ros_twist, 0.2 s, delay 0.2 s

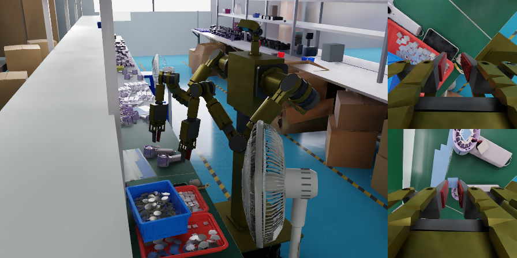R 499 -156 147, 12 3 -99, -94 -33 -13, 17. L 437 162 160, 11 -12 -99, -87 -50 -3, 27. Camera 949 1676 891, -32 -88 -34, -94 34 0

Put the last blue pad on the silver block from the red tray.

right_twist: {linear: {x: -0.005, y: 0.001, z: -0.009}, angular: {x: 0.02, y: 0.03, z: 0.00}}
right_gripper: {position: 0.016}
left_twist: {linear: {x: 0.000, y: 0.000, z: 0.000}, angular: {x: 0.00, y: 0.00, z: 0.00}}
left_gripper: {position: 0.027}
